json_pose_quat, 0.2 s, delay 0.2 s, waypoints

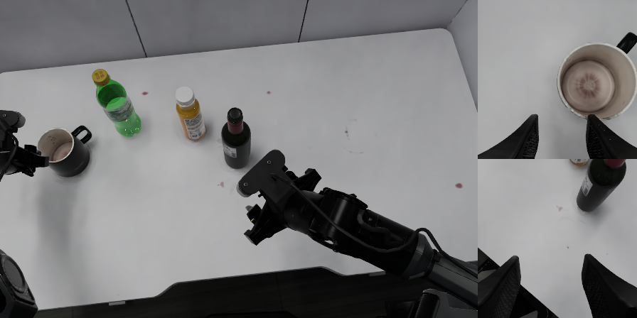R 217 -25 269, 39 34 -86, 64 -76 -1, 49. L 390 443 137, 41 0 -91, -16 -98 -7, 38. Camera 34 21 968, 35 -2 -94, -9 -100 -2
{"right": {"position": [0.217, -0.025, 0.269], "rotation": [0.096, -0.905, -0.329, -0.251], "gripper": 0.049}, "left": {"position": [0.390, 0.443, 0.137], "rotation": [0.017, -0.974, 0.087, -0.210], "gripper": 0.038}}

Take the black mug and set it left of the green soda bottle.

{"right": {"gripper": 0.050}, "left": {"position": [0.391, 0.443, 0.140], "rotation": [0.019, -0.972, 0.094, -0.213]}}
